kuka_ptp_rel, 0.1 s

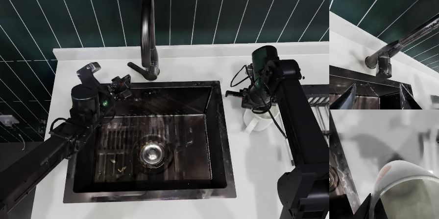R joints -1 119 114 -73 2 13, 454 -302 92, 19 -4 -98, -22 -97 0, 6. L joints -24 105 74 13 1 -44, 521 81 147, 86 -39 -34, -7 -73 68, 55. Camera 67 -28 829, 46 -2 -89, -4 -100 0

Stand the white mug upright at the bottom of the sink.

R: PTP_REL {A1 1.83, A2 -0.20, A3 -0.17, A4 -0.07, A5 0.20, A6 0.61}
R: GRIP(0.0)
L: GRIP(55.3)
